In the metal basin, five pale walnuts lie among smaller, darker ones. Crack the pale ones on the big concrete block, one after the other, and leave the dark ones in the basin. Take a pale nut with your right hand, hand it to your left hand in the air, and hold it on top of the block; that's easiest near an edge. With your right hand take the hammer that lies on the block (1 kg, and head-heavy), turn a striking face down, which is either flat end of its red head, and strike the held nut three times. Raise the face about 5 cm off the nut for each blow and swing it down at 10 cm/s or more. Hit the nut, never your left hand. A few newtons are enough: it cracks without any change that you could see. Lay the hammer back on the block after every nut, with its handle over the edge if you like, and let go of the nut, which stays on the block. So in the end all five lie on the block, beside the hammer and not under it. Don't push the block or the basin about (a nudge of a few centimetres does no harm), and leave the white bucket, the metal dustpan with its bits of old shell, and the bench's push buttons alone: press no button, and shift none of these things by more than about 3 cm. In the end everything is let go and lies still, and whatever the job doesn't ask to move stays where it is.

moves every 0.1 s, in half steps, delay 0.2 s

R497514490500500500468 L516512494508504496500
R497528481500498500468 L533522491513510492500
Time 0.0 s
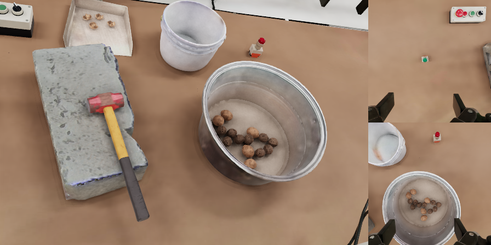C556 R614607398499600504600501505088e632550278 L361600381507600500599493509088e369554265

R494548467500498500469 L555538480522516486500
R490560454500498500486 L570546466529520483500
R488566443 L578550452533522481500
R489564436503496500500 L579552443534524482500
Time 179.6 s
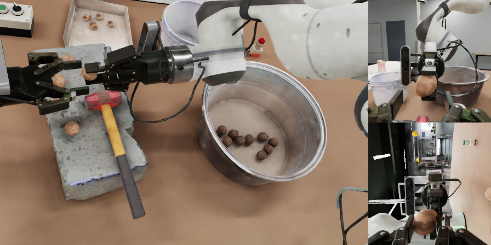C556 R485652362406499465498600503037e601572315 L487656365593500536536501407066e421568258

R488526504491498496490
R489526505491498496490
R489524505492498494490
R490522503493498495490
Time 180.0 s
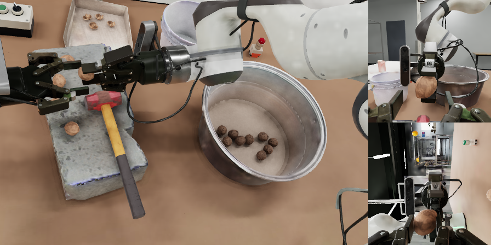C556 R484653362406499465498600503037e601573316 L487657365593500536536501407066e421568258

R493516503
R497508500
hold
R503498500
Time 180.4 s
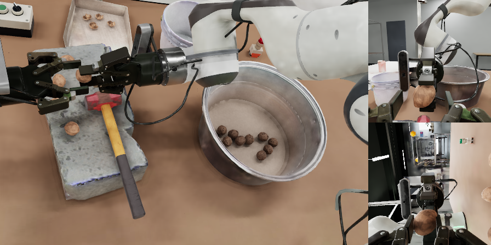C556 R482656363407499464499600500037e599575317 L487656365593500536536500407066e421568258

R506498499
R506498499
R505498496
R503498495
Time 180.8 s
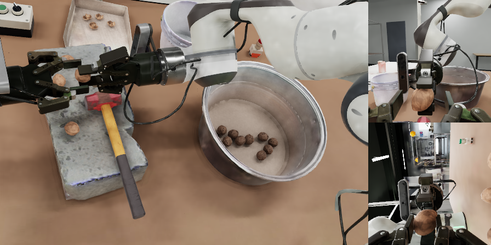C556 R482656363407499464500600499037e599575317 L487656365593500536536500407066e421568258

R503498495
R503498495
R503498495
R505498496
R505498496 L500502503500500500460
R505498496 L500502503500500500460
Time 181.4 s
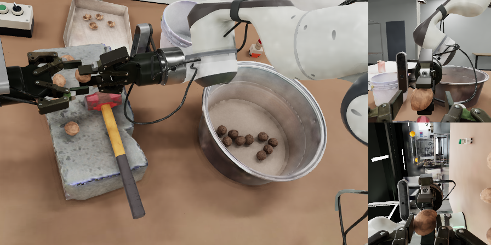C556 R482656363407500464500600499037e599575317 L487656365593500536536500407066e421568258

R503498495 L502502501500500500460
R503500495 L502502501500500500460
R502500497 L504500498500502500467
R502500497 L504500498500502500467
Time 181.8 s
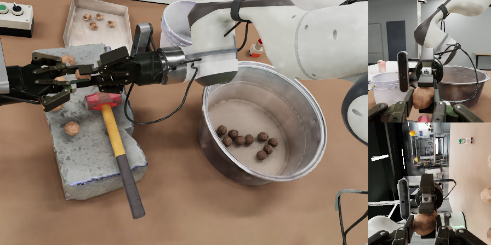C556 R482656363407500464500600500037e599575317 L486656366593500536536500407033e421568258

R502500497498500499534 L502500497500502500467
R502500497498500499534 L501502498
R502500497498500499534 L501502498
R501500498500500500525
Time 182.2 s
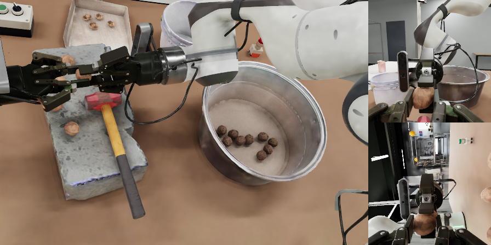C556 R483656363407500464500600500041e599575317 L487656366593500536536501407033e421568258

R523504506500500500513
R544508514
R549512514505500486500 L478504490499500502490
R548512512511500474500 L457506477497500505490
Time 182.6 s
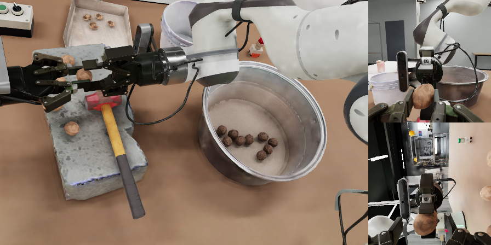C556 R484656363407501464501600500070e600574317 L487656365594500535535501406032e421568258

R534510507515502461500 L462522456495498507490
R522506500518502457500 L471532436495496507490
R513508492519500452500 L497540417495496507490
R511512488520500451500 L514546407496498509490
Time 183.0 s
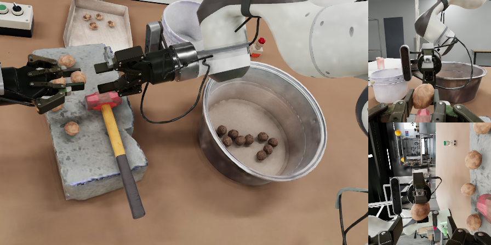C556 R490660365408516464515599505070e602571314 L484659364594504534534501406032e420567258

R511518488520500451500 L520548412496496509490
R510522490519500452500 L522548420496492509490
R510524492519500452500 L519550423497492508490
R512526494519500452500 L518550425496490509490
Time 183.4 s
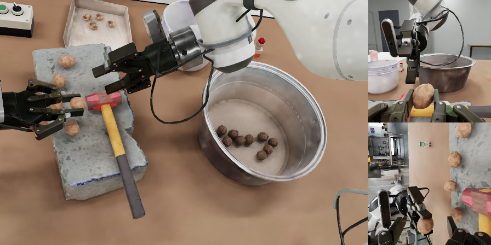C556 R492661364416544467541590515070e604564305 L486667351594509532532500405032e420566254

R511526495519500452500 L515548430497490508490
R509526494518500454500 L511544435497490508490e507498459
R508526496518500454500 L506542446497492508490e512502462
R507526497518500454500 L501542457499492509490
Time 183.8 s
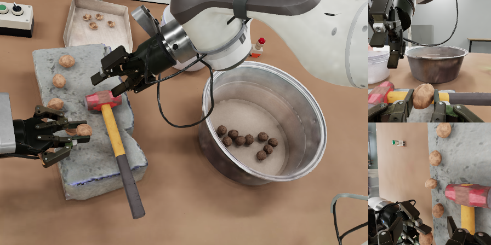C556 R495665363431568473563574524070e604561299 L491675340594514532533500405032e422566250

R504526501519500452500 L497542473500492507490
R500524503519500452500 L493544485501492506490
R498524503518500454500 L489544495502492504490
R497526505518500454500 L487544501502492504490
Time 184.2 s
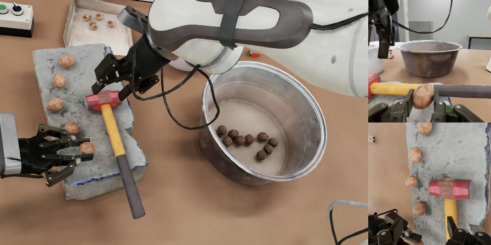C556 R498668362452586481580551530070e602560295 L494679333593516532533498406032e423567247

R497530508517500451500 L487540505503494502490
R496536509516498450500 L486534510503494502490
R493540510515498447500 L486530512504494501490
R492544514515500447500 L487528515503494500490
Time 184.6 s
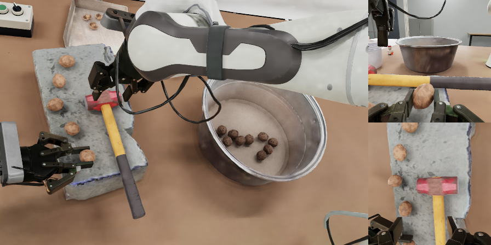C556 R500669360474596492590527534070e599561292 L494684331593518533533499406032e426569246

R491562513510500461500 L490524515503494500490
R491574513504500476500 L491524516503494500490
R495580514502498487500 L493520517503494500490
R500564517500498490500 L494516515503494500490
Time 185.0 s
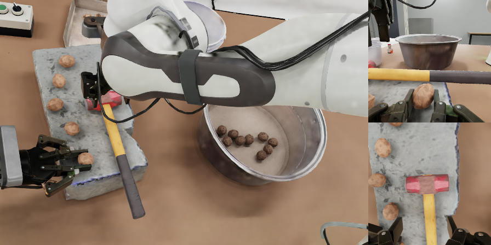C556 R500673359495600499594505535070e593564291 L493687330593518532533499406032e429572246

R496554517502498494500 L494514515503494500490
R492546514 L494514515502492501490
R492544511 L494514515502492501490
R493546510 L492514514503494502490
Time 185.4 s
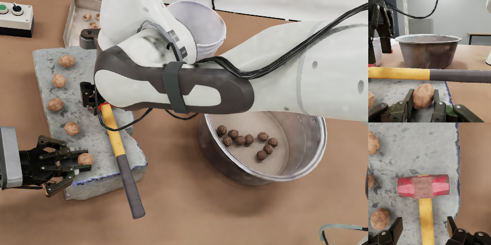C556 R501680360499600499594501535070e590567293 L493688331593517532533499406032e430573247

R494546508 L494514513
R495546507 L492514511e507506505
R495546507 L492514511e505506506
R495546504 L492514511
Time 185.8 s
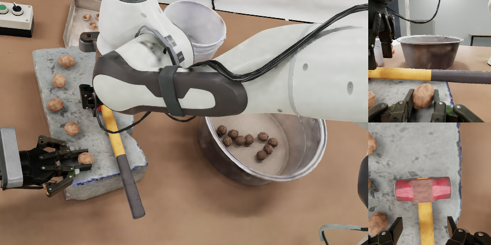C556 R501683361499600500594501535070e588568293 L493688331593516534534499406032e430573246

R495540504 L492514511
R496534502 L492514511
R494528501 L492514511
R494526501 L492514511
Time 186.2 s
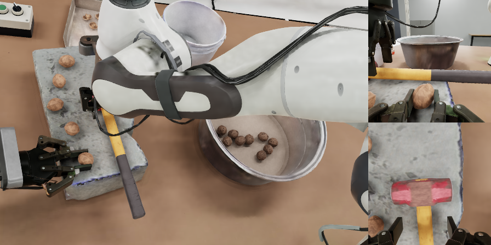C556 R501686361499600500594501535070e587569294 L493688331593516534534499406032e430573247

R494524501 L492514511
R494524501 L492514511
R494522501 L492514511
R493516503 L492514511
R494508505 L492514511
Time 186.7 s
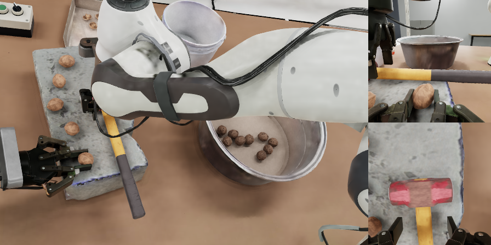C556 R501688361500600500594500535070e587569294 L493688331593516534534499406032e430573247

R493500507 L492514511
R495496507 L492514511
R498494503 L492514511
L492514511
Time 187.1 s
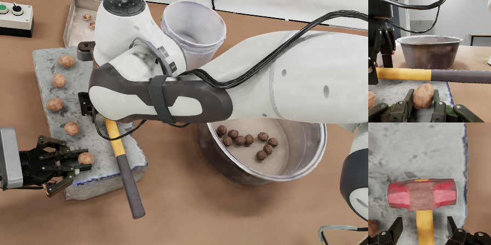C556 R501690361500600500594500535070e585571294 L493688331593516534534499406032e430573247

L492514511
R502500497 L492514511
R502500497 L492514511
R502500497 L492514511
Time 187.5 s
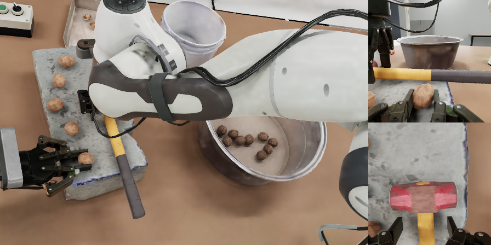C556 R500689362500600500593500536070e585571295 L493688331593516534534499406032e430573247

L492514511
L492514511
L492514511
L492514511
R500500500500500500460 L492514511
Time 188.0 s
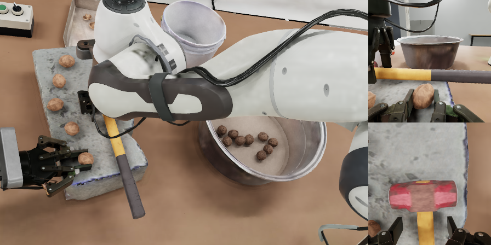C556 R500689361500600500593500536070e585571295 L493688331593516534534499406032e430573247

R500500500500500500460 L492514511
R500500500500500500460 L492514511
R500500500500500500460 L492514511
R500500500500500500464 L492514511
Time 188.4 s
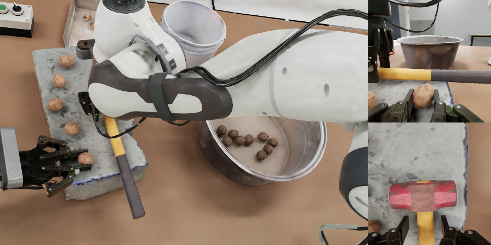C556 R500689361500600500593500536045e585571295 L493688331593516534534499406032e430573247

R500502500500500500473 L492514511
R500500500500502500476 L492514511
R500500500500502500476 L492514511
R498476496500502500476 L492514511
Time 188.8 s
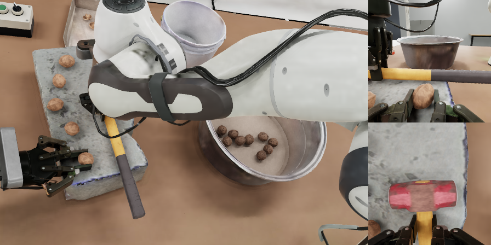C556 R500689361500600500593500536025e585571295 L493688331593516534534499406032e430573247

R499452492 L492514511
R497440481497504515490 L492514511
R493428468495508531490 L492514511
R489420456494512547490 L492514511
R495414445493512556490 L492514511
R505414437493512559490 L492514511
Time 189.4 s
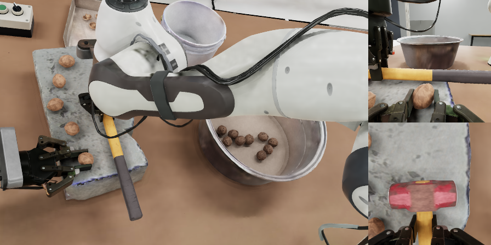C556 R499688360496600498594505534025e587569295 L493688331593516534534499406032e430573247

R510414436493512559490 L492514511
R512416438496514558490 L492514511
R511418439496514558490 L492514511
R510418444499516558490 L492514511
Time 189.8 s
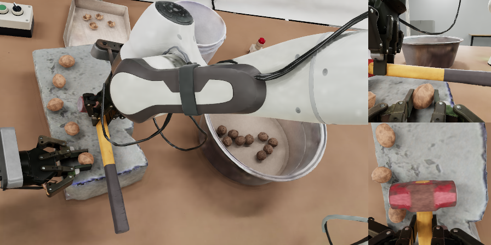C556 R496684352469595493591532528025e595563292 L493688331593516534534499406032e430573247

R511418449500516556490 L492514511
R512416452500516556490 L492514511
R511414456499516553490 L492514511
R511414459499518553490 L492514511
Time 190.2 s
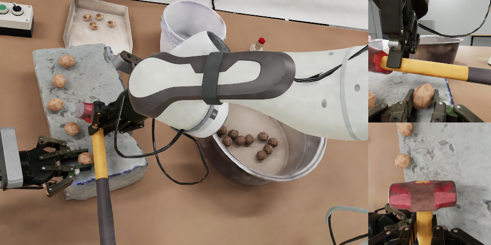C556 R495680343443582490579557520025e602558288 L493688331593516534534499406032e430573247

R510412458498518555490 L492514511
R508410454497516557490 L492514511
R509408452496514558490 L492514511
R509406455496514558490 L492514511
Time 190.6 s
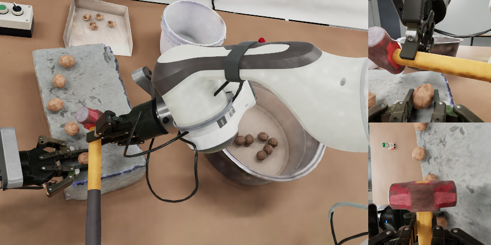C556 R494676336424565493564576513025e606556286 L493688331593516534534499406032e430573247

R511406456496516558490 L492514511
R512406455496516558490 L492514511
R512406455495518560490 L492514511
R512408455494516557490 L492514511
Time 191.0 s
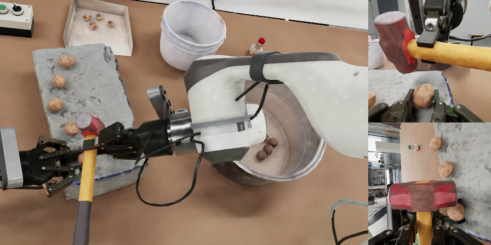C556 R492671329410543496542590507025e609555284 L493688331593516534534499406032e430573247

R513412460497516554490 L492514511
R515420471496514544490 L492514511
R505432482500512532490 L492514511
R497442490500510522490 L492514511
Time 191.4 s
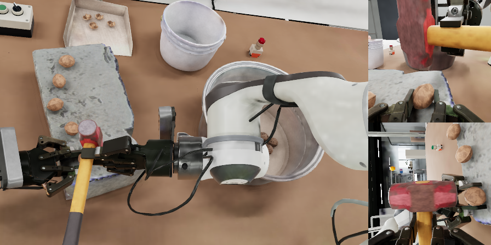C556 R491666321402519500519598501025e610555284 L493688331593516534534499406032e430573247

R491446496500508517490 L492514511
R485450497501506516490 L492514511
R484454499501506516490 L492514511
R481458499501506516490 L492514511
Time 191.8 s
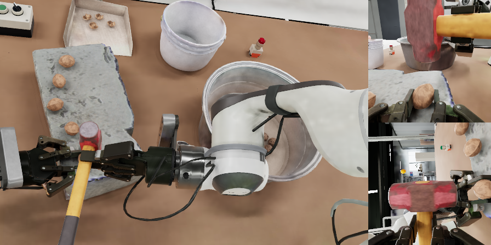C556 R491663319401511502511599499025e610555284 L493688331593516534534499406032e430573247

R478460500500506514490 L492514511
R483460500501506513490 L492514511
R486460502502506511490 L492514511
R490458503503504510490 L492514511
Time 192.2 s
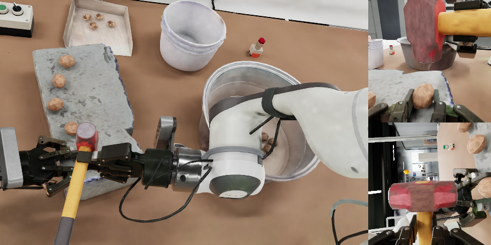C556 R489663318400508503508600499025e608555285 L493688331593516534534499406032e430573247

R493456503503504510490 L492514511
R493454503503504510490 L492514511
R493456503501504508490 L492514511
R496460499501504508490 L492514511
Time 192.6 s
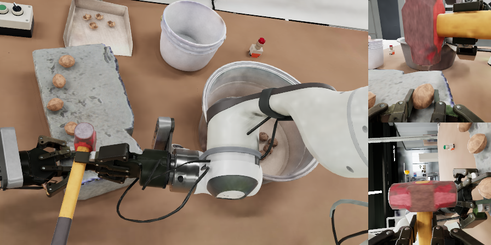C556 R488663318400508503508600499025e608556285 L493688331593516534534499406032e430573247

R500466497501502506490 L492514511
R503474495 L492514511
R508484496 L492514511
R511494498 L492514511
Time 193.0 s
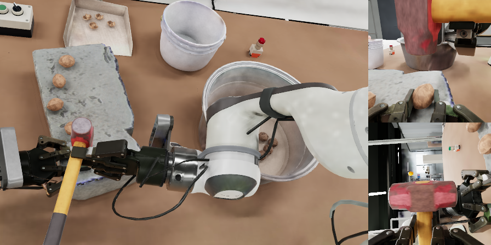C556 R486659319400504504504600499025e608555284 L493688331593516534534499406032e430573247

R513502499 L492514511
R510506500 L492514511
R507506500 L492514511
R503504502 L492514511
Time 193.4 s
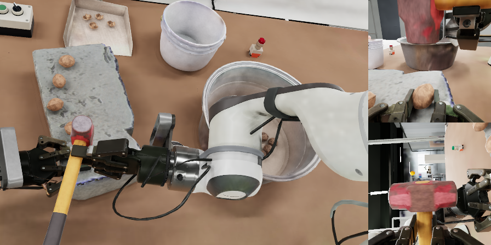C556 R487657318400503504503600500025e609555283 L493688331593516534534499406032e430573247

R499500504 L492514511
R498500503 L492514511
L492514511
L492514511
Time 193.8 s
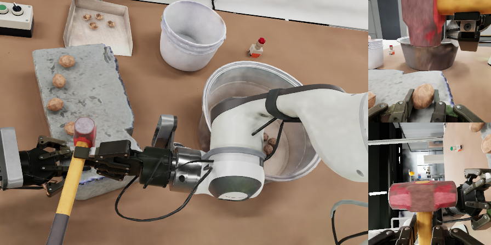C556 R488658318400504505504600500025e610555283 L493688331593516534534499406032e430573247

L492514511
L492514511
L492514511
L492514511
L492514511
R499528502 L492514511
R499558504 L492514511
R502588504 L492514511
R505612503 L492514511
R514624500 L492514511
R522626496 L492514511
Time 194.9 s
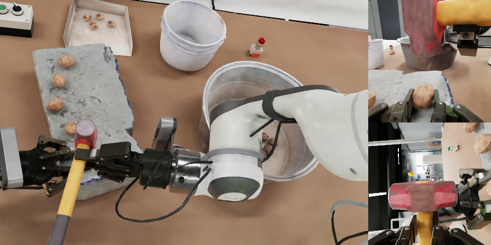C556 R489662318400505505504600498025e607556285 L493688331593516534534499406032e430573247

R510552500 L492514511
R497476505 L492514511
R491442509 L492512511
R487412508 L492512511
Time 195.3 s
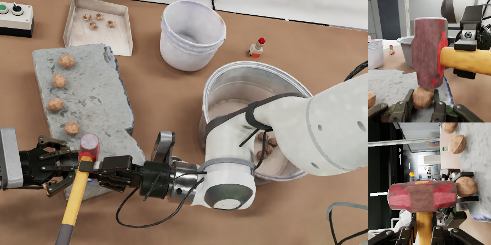C556 R490672318400503505503600499025e600560291 L493688331593516534534499406032e430573247

R490410500 L492512511
R495424494 L492512511
R502490490 L492512511
R507550490 L492512511
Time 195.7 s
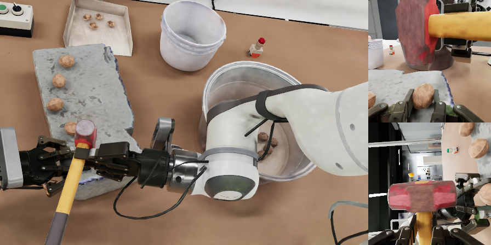C556 R488661320400504506504600499025e606557287 L493688331593516534534499406032e430573247

R512598489 L492512511
R512622489 L492512511
R520628492 L492512511
R528626495 L492512511
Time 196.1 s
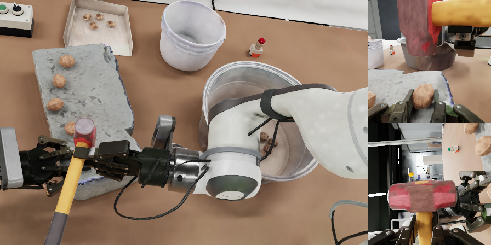C556 R488662319400505505504600498025e607556286 L493688331593516534534499406032e430573247

R516548501 L492512511
R503474507 L492512511
R499442509 L492512511
R494410508 L492512511
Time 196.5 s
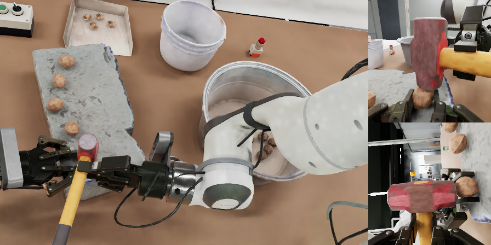C556 R489672318400502505502600499025e600561292 L493688331593516534534499406032e430573247

R493408503 L492512511
R496422495 L492512511
R503488492 L492512511
R507550490 L492512511
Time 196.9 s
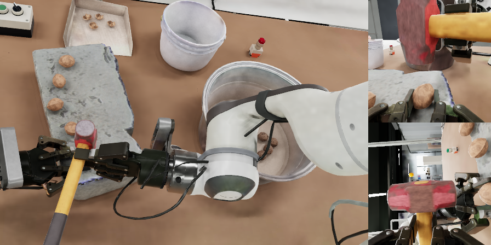C556 R487661320400504506504600499025e606557287 L493688331593516534534500406032e430573247

R511598491 L492512511
R514622490 L492512511
R520628492 L492512511
R528626495e429564594 L492512511
